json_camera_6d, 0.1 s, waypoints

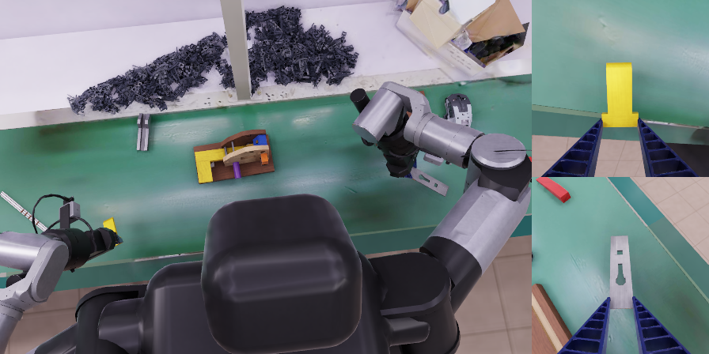R 382 -15 1103, 55 44 71, -43 88 -21, 30. L -386 168 1065, 16 4 99, 90 -42 -13, 44. Camera 1159, 0 -20 -98
{"right": {"position": [0.382, -0.015, 1.103], "rotation": [0.718, 0.189, -0.670, -0.430, 0.878, -0.213], "gripper": 0.030}, "left": {"position": [-0.386, 0.168, 1.065], "rotation": [-0.412, -0.905, 0.108, 0.896, -0.424, -0.129], "gripper": 0.044}}

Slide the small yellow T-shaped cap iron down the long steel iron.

{"right": {"position": [0.327, -0.036, 1.076], "rotation": [0.862, 0.282, -0.422, -0.413, 0.873, -0.258], "gripper": 0.000}, "left": {"position": [-0.383, 0.152, 1.055], "rotation": [-0.458, -0.880, 0.124, 0.783, -0.466, -0.412], "gripper": 0.000}}
